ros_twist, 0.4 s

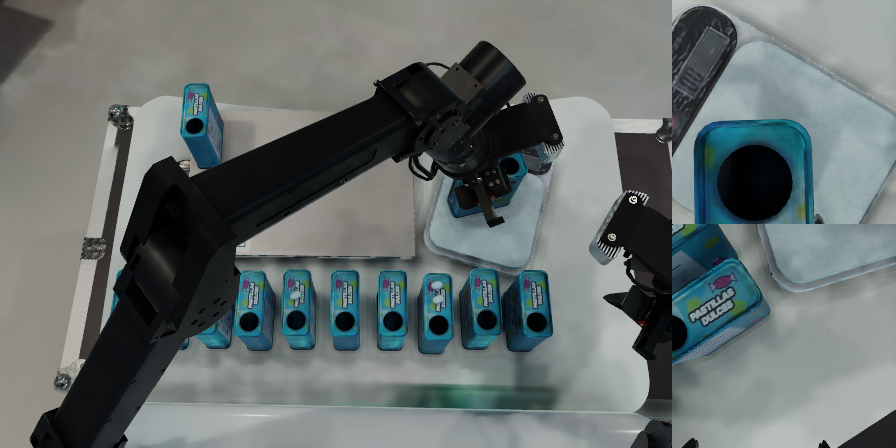R 202 -279 175, 22 34 -91, 83 -55 -1, 44. L 346 -144 141, 13 -43 -89, -96 -27 0, 35. Camera 0 1 872, 36 5 -93, 3 -100 -4

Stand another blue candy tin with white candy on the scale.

right_twist: {linear: {x: 0.000, y: -0.002, z: 0.000}, angular: {x: 0.00, y: 0.00, z: 0.03}}
right_gripper: {position: 0.043}
left_twist: {linear: {x: -0.003, y: -0.011, z: -0.038}, angular: {x: 0.02, y: 0.01, z: -0.05}}
left_gripper: {position: 0.023}
